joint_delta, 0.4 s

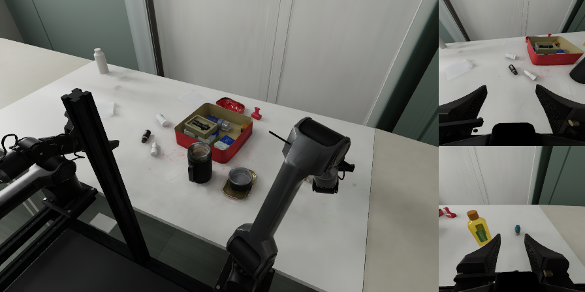R joints -22 119 -48 -33 -50 15, 477 -399 73, 95 5 -32, 4 -100 -2, 47. L joints -5 2 0 -5 30 4, 166 281 126, 88 -6 -46, -10 -99 -5, 100. Camera -285 -358 703, 67 32 -67, 43 -90 0

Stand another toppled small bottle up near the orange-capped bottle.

R521196706305716694506
